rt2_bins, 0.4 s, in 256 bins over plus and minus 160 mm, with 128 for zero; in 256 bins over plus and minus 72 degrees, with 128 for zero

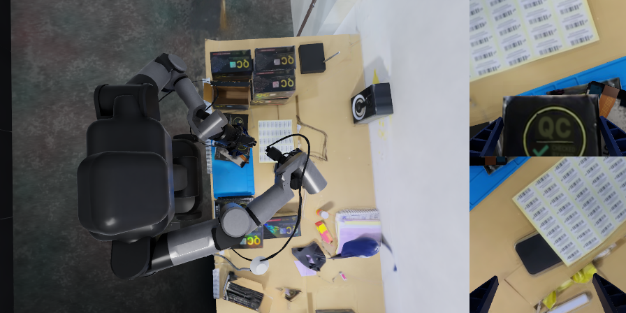R 488 15 177, -4 16 -99, 64 76 10, 85. L 328 127 62, 47 -17 -86, -35 -94 0, 86. Camera 280 -13 1174, 0 7 -100, 100 -8 0

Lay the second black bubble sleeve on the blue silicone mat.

0 128 128 128 128 128 128 41 130 43 130 127 126 121 54
